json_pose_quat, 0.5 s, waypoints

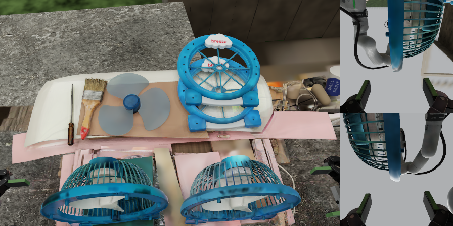R 273 -305 254, 0 98 18, -100 0 0, 85. L 311 326 263, -6 -99 8, 100 -7 -2, 86. Camera 126 37 892, 51 -5 -86, -10 -99 0
{"right": {"position": [0.273, -0.305, 0.254], "rotation": [0.544, -0.452, 0.453, 0.542], "gripper": 0.085}, "left": {"position": [0.311, 0.326, 0.263], "rotation": [0.498, 0.489, 0.468, -0.543], "gripper": 0.086}}

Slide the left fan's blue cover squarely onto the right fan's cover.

{"right": {"position": [0.280, -0.306, 0.257], "rotation": [0.542, -0.466, 0.460, 0.527], "gripper": 0.086}, "left": {"position": [0.309, 0.324, 0.266], "rotation": [0.500, 0.489, 0.467, -0.541]}}
